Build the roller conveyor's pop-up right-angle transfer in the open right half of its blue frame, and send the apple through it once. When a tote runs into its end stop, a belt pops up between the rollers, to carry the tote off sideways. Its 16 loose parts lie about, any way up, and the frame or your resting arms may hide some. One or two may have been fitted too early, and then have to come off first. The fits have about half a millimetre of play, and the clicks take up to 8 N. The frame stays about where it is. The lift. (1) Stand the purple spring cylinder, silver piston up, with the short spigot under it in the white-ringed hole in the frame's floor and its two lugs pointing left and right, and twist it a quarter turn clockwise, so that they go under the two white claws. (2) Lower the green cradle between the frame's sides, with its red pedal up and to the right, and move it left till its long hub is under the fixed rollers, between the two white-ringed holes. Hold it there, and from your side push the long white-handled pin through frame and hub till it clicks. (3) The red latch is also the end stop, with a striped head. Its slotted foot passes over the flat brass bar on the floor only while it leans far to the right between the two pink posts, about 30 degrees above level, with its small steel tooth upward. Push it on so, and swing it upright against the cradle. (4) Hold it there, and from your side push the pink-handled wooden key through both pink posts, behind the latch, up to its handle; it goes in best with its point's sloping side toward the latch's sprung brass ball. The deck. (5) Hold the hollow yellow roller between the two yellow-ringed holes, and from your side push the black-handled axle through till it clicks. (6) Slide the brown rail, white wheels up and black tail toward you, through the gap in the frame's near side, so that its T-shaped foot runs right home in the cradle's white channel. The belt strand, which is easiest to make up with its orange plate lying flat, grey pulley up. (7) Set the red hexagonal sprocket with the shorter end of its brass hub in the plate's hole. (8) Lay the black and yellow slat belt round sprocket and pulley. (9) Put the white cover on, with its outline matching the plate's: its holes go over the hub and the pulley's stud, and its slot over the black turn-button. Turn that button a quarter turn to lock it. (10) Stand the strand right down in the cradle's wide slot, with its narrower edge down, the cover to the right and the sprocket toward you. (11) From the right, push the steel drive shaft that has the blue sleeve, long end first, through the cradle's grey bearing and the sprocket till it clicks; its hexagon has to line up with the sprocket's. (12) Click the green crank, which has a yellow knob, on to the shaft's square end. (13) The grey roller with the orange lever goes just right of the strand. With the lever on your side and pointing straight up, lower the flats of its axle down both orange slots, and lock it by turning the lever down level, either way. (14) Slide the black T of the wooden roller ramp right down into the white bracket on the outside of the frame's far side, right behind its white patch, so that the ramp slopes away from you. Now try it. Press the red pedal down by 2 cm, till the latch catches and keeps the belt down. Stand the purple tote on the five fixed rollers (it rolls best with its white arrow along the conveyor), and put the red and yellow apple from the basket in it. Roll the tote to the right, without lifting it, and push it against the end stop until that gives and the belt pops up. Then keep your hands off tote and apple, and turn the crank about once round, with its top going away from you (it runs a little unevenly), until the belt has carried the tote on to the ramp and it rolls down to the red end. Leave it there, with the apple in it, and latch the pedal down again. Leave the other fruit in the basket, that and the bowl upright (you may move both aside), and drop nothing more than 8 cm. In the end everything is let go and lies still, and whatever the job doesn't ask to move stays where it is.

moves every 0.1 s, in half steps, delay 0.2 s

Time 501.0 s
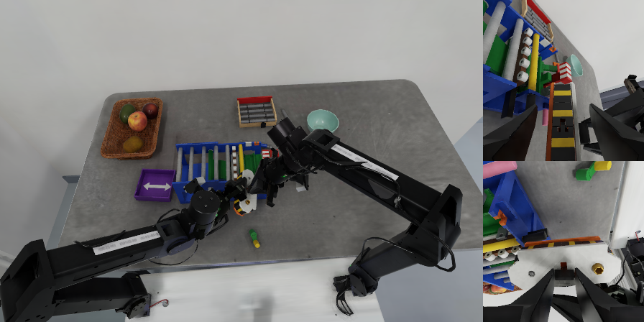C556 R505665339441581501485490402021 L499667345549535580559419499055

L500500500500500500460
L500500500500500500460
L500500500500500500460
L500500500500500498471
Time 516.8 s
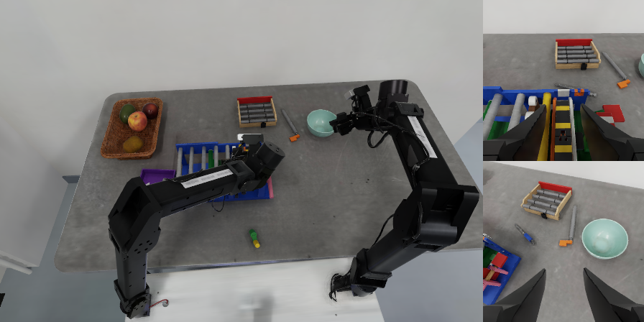C556 R570660394457569558586513549040 L506673380495551586600501506035

R450524540513472508500
R449526536514472511500
R445532537514470511500
R448532529512472510500
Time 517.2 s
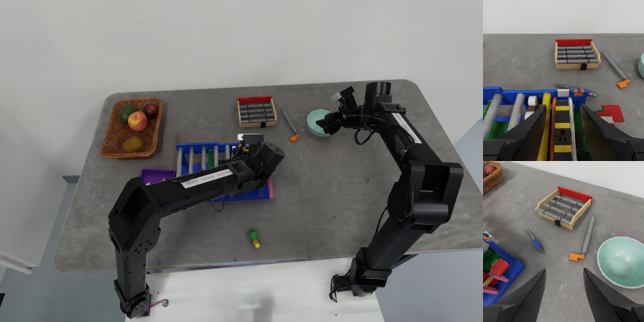C556 R562667402444563553576513564040 L506673380495551586600501506035

R449536523512472510500
R445538525514470513500
R448538519512474510500
R447542513512474510500
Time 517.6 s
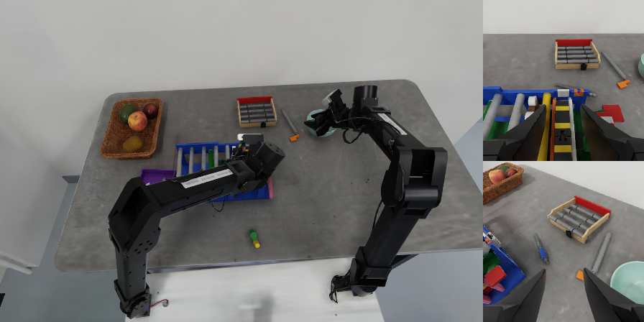C556 R553673407432556548564512576040 L506673380495551586600501506035

R445544512514470513500
R450546507510474512500
R451550501510474512500
R449550501514472513500
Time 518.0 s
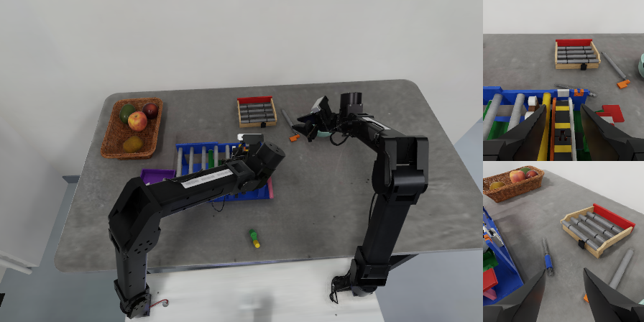C556 R544682410422548541550509586040 L506673380495551586600501506035

R452554497512474512500
R457558492510476510500
R463556491510478510500
R468558488506480509500
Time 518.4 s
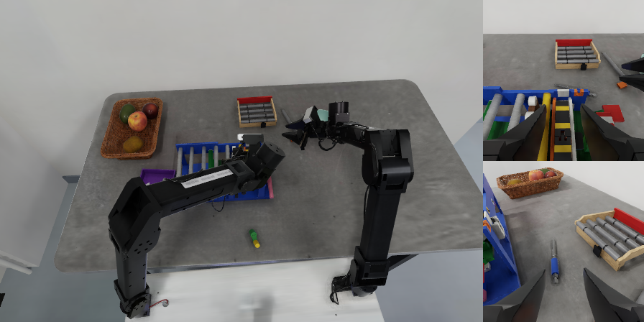C556 R536691411414540532537505593040 L506673380495551586600501506035

R474546489505484507500
R483538491503490505500
R489534492501494504500
R493532493
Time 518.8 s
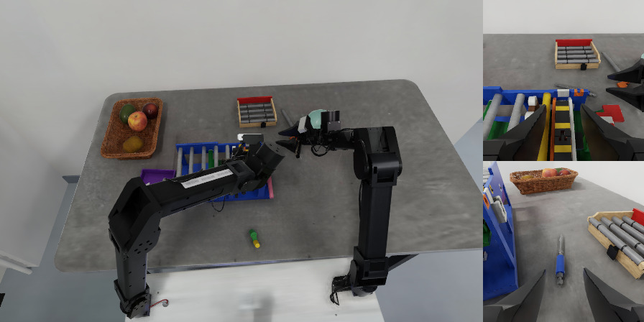C556 R532700410410535526528501596040 L506673380495551586600501506035

R494530491
R494526491
R494524491495496503500
R496524491495496503500
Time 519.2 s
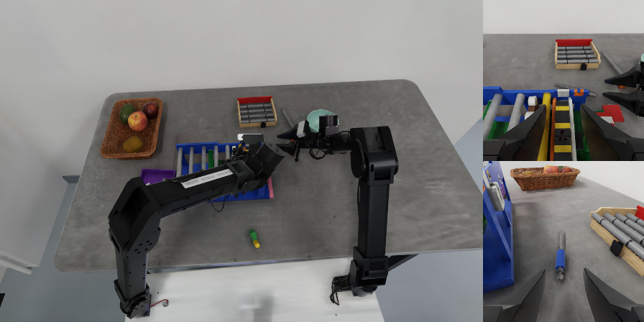C556 R531704410410534526527499596040 L506673380495551586600501506035

R496524491495496503500
R496522491
R496516491
R495512493
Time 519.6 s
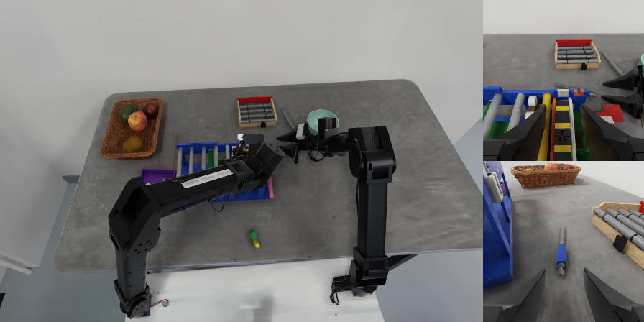C556 R531707410409534525526500596040 L506673380495551586600501506035

R495508493
R496510491
R496508491
R495508493
R497508493
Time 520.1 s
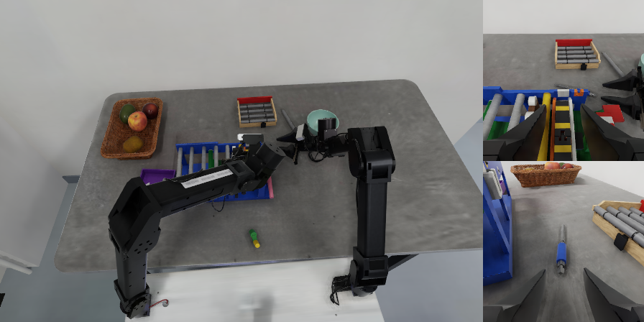C556 R531708410409534525526500596040 L506673380495551586600501506035

R499504496
hold
hold
hold
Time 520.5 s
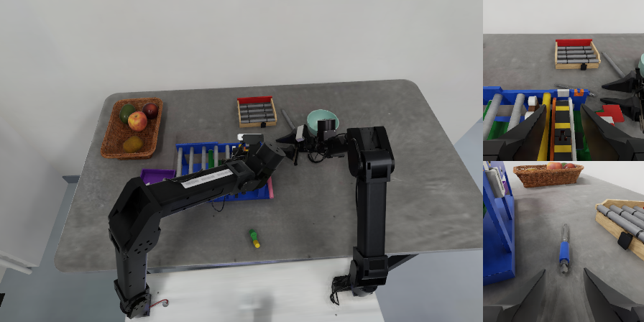C556 R530709409409533523525501597040 L506673380495551586600501506035

hold
R483508505502506500486
R470512507504510501486
R472512509506512501492
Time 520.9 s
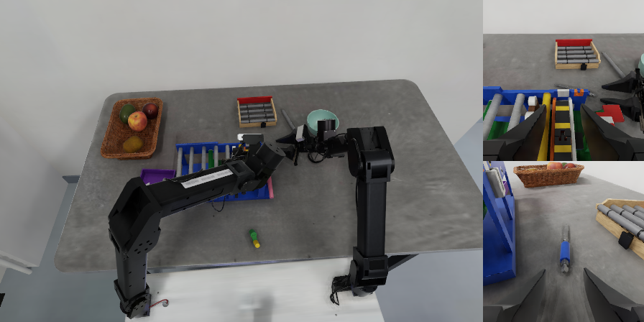C556 R530709409409533524525501597038 L506673380495551586600501506035

R481506513504508501500
R487504516502506498500
R485506516
R483504513
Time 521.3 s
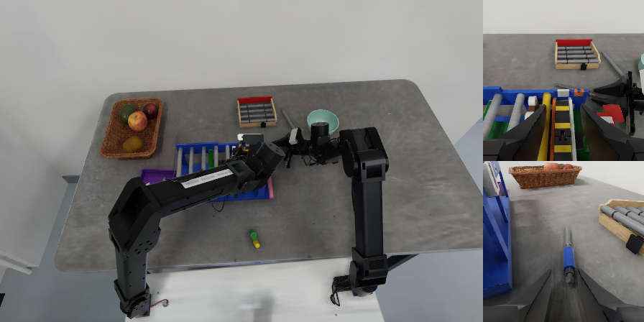C556 R525711409409532527529501596027 L506673380495551586600501506035

R487502514
R489502514
R489502514
R488502512
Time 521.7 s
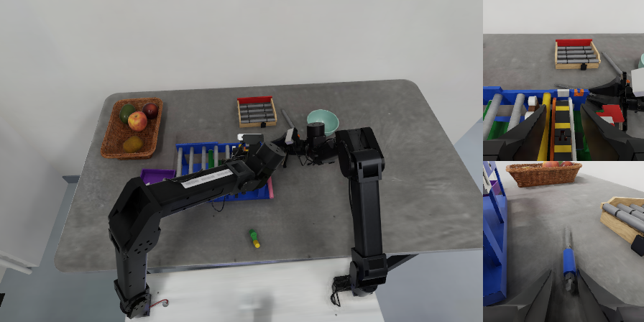C556 R522713410409533527529501596027 L506673380495551586600501506035

R494500511
R498500510
R501500508
R501500508
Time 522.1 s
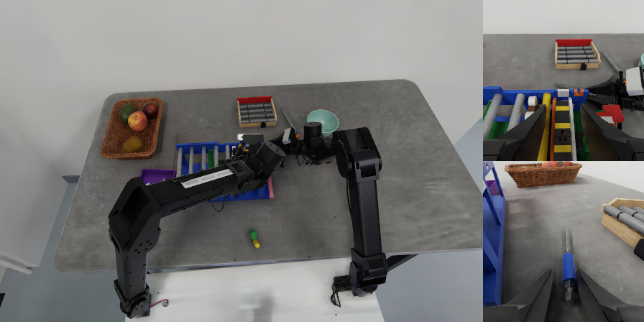C556 R520713410409532527529500596027 L506673380495551586600501506035

R501500508
R503500509
R501500506
hold
R502500502502500500473
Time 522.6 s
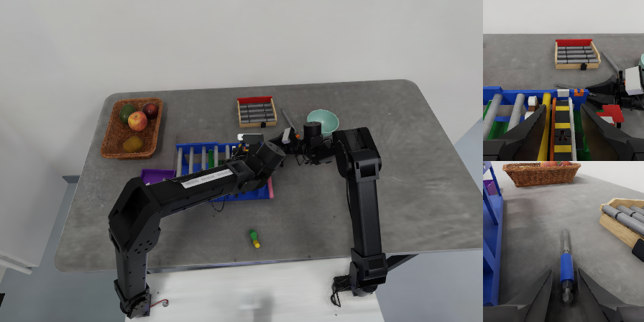C556 R520713411410533528530500595027 L506673380495551586600501506035

R500500500502500500473
R500500500500500500487
R500500500500500500488
R500500498500500500488
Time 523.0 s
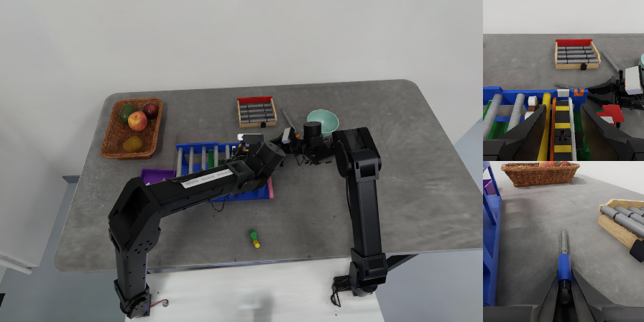C556 R520713412410532529530499595013 L506673380495551586600501506035

R500500498500500500488
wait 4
R500476498
R500452498
R512432512507500497490
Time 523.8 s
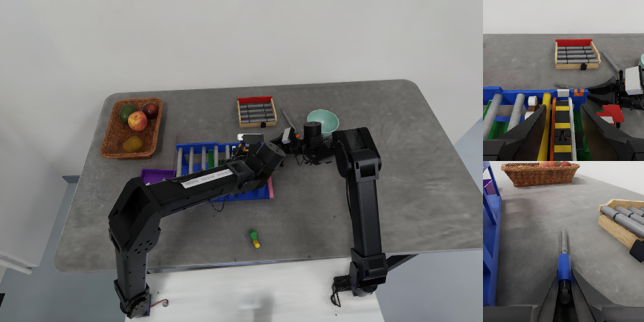C556 R520713411410533529530499595013 L506673380495551586600501506035

R524424525516500493490
R543418534525498486490
R552410538532498481490
R559402531534496478490
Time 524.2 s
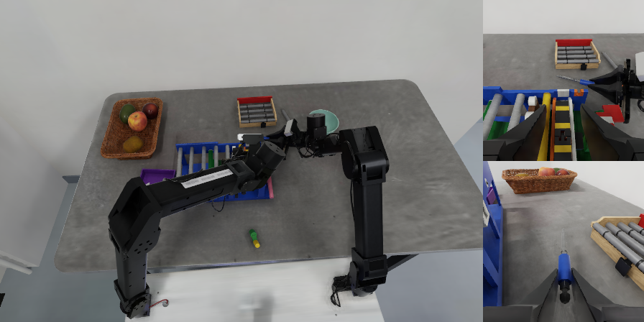C556 R523702414411534530530495595013 L506673380495551586600501506035

R561398521533494475490
R561394509533492475490
R561394501533492475490
R563396487531492475490
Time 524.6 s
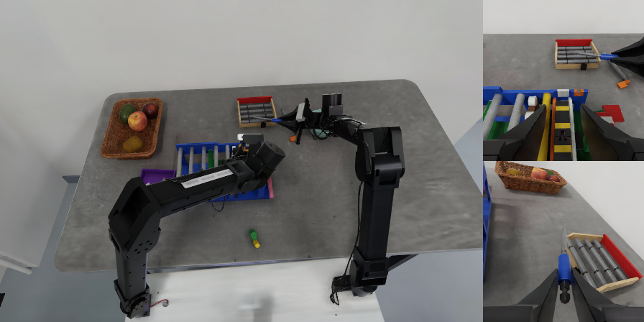C556 R534684420415539536527472592013 L506673380495551586600501506035

R563398479529492475490
R561398464527490474490
R561400456527490474490
R559410442523488474490
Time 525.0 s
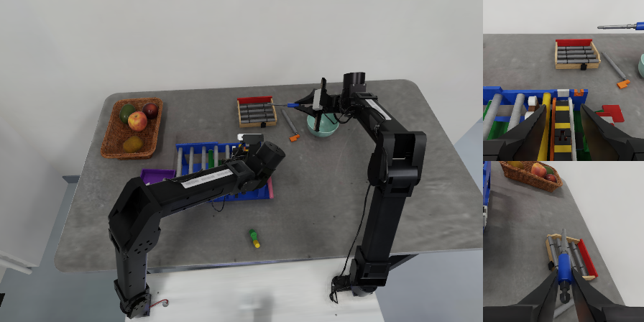C556 R546665419420545541517452586013 L506673380495551586600501506035

R561416432521488471490
R554440428514488476490
R545458429510488479490
R541468432506488481490
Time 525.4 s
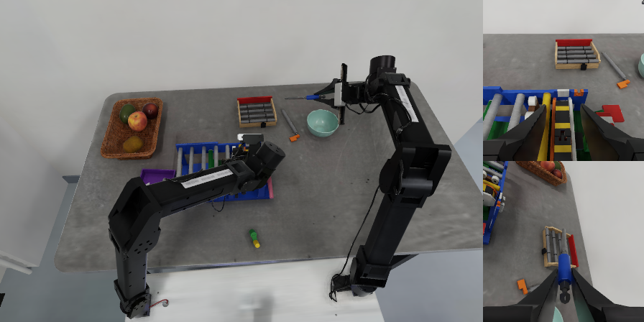C556 R558649410426551543503438579013 L506673380495551586600501506035

R524478456502492488490
R525496454497492491490
R530516446491492492490
R540524434485494491490
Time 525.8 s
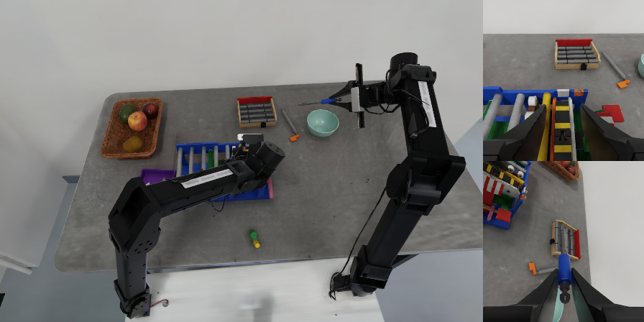C556 R566644400429558541493436577013 L506673380495551586600501506035

R525514454491494496490
R517524460488494500490
R518540458481496503490
R525554450475498504490
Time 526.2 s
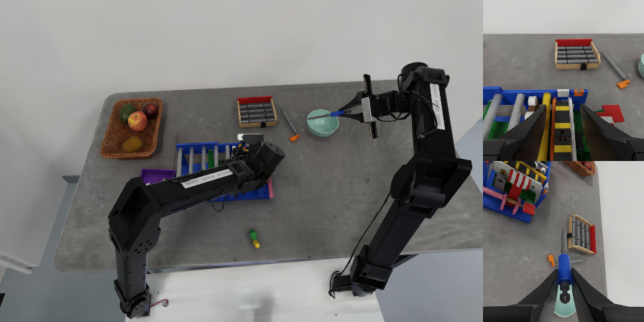C556 R572649392431564535488442581013 L506673380495551586600501506035

R516534466483498503490
R512536470483498505490
R510546465478498508490
R516562458472500509490
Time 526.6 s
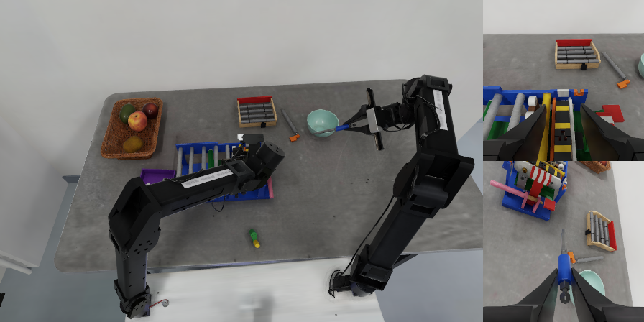C556 R577657385431567527487452587013 L506673380495551586600501506035

R509538471481500507490
R505536470482500507490
R504546464478502510490
R507556461472502511490
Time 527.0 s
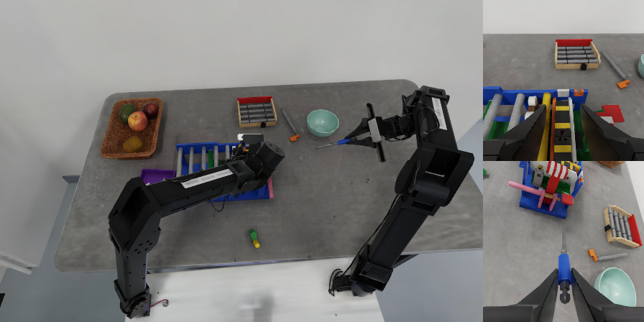C556 R579667380429568518489464593013 L506673380495551586600501506035

R504554456471502513490
R499554451471502517490
R496544455473502515490
R490542454472502517490
